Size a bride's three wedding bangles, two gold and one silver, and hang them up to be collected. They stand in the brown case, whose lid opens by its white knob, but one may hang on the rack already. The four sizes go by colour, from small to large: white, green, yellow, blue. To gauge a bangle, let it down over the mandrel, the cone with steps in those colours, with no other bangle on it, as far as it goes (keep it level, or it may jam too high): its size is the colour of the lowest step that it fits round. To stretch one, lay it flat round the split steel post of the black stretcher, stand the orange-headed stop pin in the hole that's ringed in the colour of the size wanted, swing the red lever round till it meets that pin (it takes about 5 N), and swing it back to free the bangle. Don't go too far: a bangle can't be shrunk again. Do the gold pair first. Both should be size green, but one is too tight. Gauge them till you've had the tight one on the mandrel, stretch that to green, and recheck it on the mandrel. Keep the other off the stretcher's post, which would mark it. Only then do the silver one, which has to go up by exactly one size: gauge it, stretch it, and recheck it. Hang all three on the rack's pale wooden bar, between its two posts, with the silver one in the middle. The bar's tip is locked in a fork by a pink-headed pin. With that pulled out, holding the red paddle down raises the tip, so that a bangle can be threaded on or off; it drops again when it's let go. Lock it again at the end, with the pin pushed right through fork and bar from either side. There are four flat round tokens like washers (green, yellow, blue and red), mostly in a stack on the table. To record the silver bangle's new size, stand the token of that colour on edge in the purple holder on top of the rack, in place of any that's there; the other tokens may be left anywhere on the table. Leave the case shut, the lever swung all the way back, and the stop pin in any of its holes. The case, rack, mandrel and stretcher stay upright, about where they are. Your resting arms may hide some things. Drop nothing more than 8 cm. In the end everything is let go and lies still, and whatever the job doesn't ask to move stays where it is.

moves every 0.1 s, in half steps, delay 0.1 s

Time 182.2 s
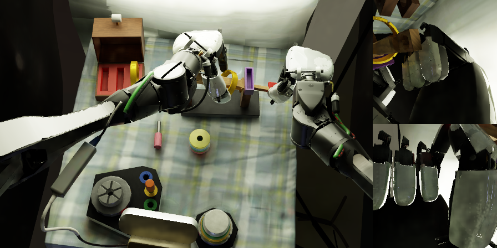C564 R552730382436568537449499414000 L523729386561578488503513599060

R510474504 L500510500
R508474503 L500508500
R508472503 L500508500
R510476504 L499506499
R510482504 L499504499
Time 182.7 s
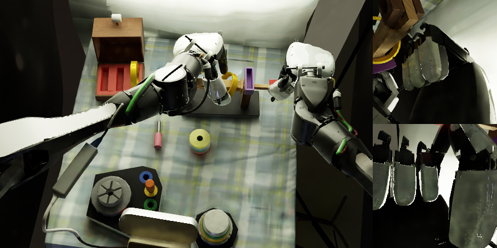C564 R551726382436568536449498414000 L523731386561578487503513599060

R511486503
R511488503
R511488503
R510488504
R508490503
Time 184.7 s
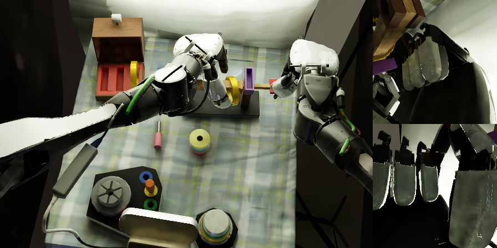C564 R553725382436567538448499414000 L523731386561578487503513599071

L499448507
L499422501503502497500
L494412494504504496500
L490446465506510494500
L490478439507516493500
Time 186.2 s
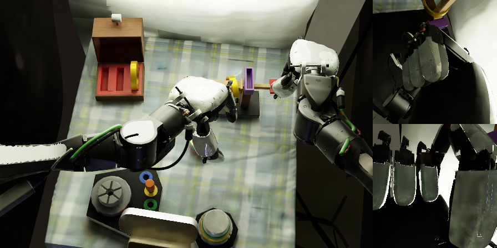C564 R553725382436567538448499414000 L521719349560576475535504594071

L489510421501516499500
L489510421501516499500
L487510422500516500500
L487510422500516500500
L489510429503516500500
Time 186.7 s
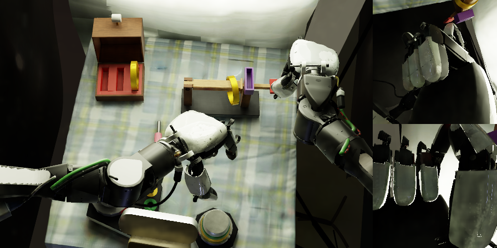C564 R553725382436567538448499414000 L519721331557576468547501588071

L489512438503514500500
L491510449500512500500
L491508472499506501500
L494510480500504500500
L494514483501504501500
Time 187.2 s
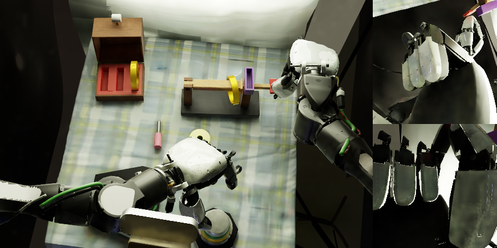C564 R553725382436567538448499414000 L518723319554576464556500583071

L494516480500506503500
L497512483
L499510484
L499510484500504500500
L497510486
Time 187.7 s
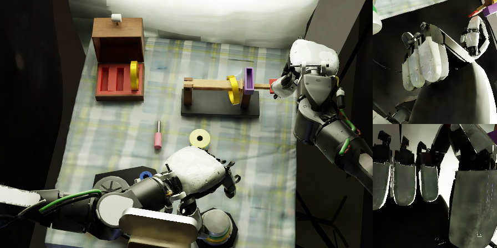C564 R553725382436567538448499414000 L517726315552577463558500581071

L497512486500504500500
L497508489
L497504494
hold
hold
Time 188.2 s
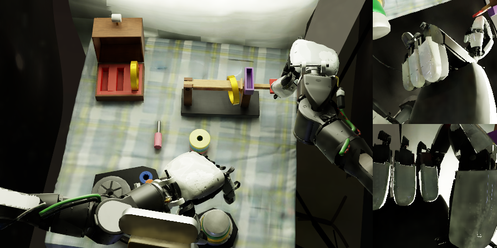C564 R553725382436567538448499414000 L517728313552577462560499580071

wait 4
L500512500500500500509
L500526500500500500509
L499536501499498501508
L500540503500498503506
L500538503501500501505
L501534499
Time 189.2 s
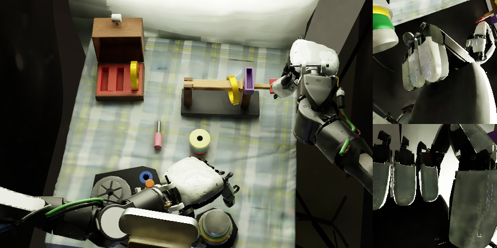C564 R553725382436567538448499414000 L517734313552577462560499580076

L500530500
L500520500
L500516503
L500514503
L500516503
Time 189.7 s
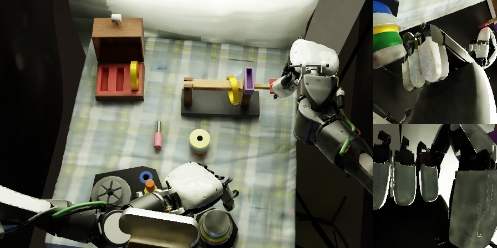C564 R553725382436567538448499414000 L517739313552577462560499580077

L501518501
L501518501
L501514501
L500506503
hold
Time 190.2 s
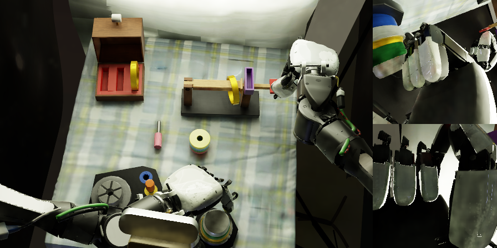C564 R553725382436567538448499414000 L517742313551577462560500580077

hold
hold
L500500503500500500476
L501500501500500500476
L501500501500500500484
L500500500500500500492
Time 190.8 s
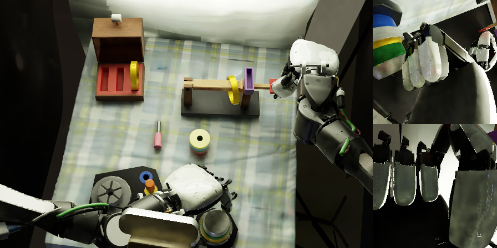C564 R553725382436567538448499414000 L517742313552577462560499580066

L500502500500500500493
L500500500500500500493
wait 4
L500482500
L500464500
L501450499
L500444500
L500444500
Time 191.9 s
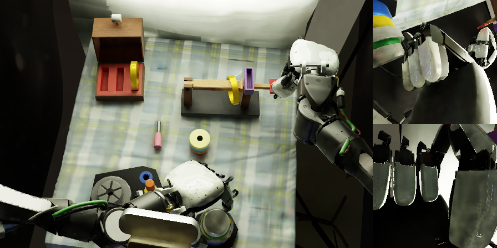C564 R553725382436567538448499414000 L517737313551577462560500580066

L500444500
L493460507
L487476510
L483490511
L484496510
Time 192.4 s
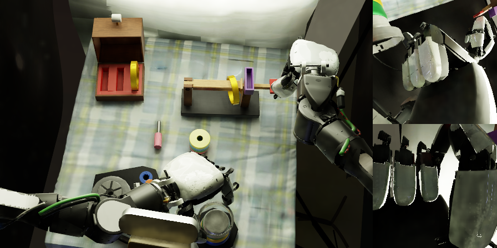C564 R553725382436567538448499414000 L516728314551577462560499580066

L487498510
L484500510
L483502511
L484502510
L489502508
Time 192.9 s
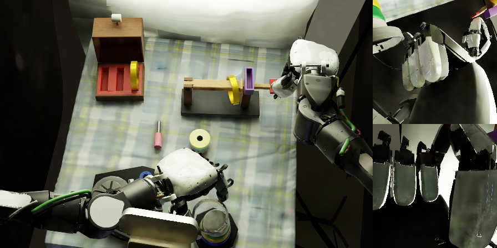C564 R553725382436567538448499414000 L513728315552576461561499580066

L496500504
L497500503
hold
L500502500510504513506
L503502500520510525500
L513496496523514525500
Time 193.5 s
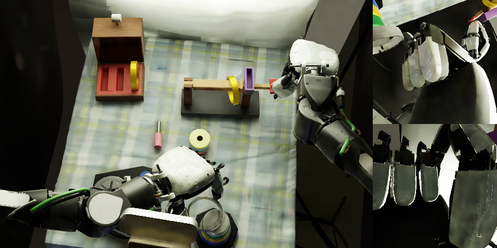C564 R553725382436567538448499414000 L511729317545582465562500579066

L516498493523512523500
L514498492523512523500
L513500490524512524500
L513500490524512524500
L513502490524512524500
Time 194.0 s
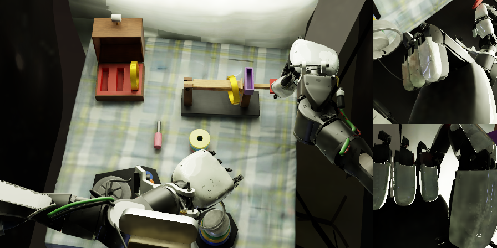C564 R553725382436567538448499414000 L513728317522596482570497571066

L513502490523512525500
L511502489523512525500
L511504489523512523500
L510506490523510523500
L510508490525510523500
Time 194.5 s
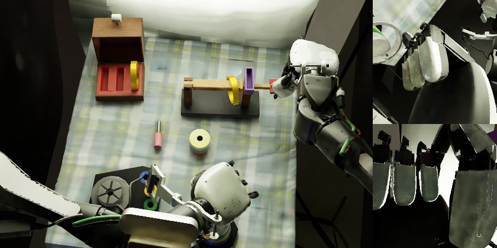C564 R553725382436567538448499414000 L514727317500600504578498563065

L507510490527512521500
L507512487525512523500
L506514486524510524500
L504512487521510521500
L504510487520508520500
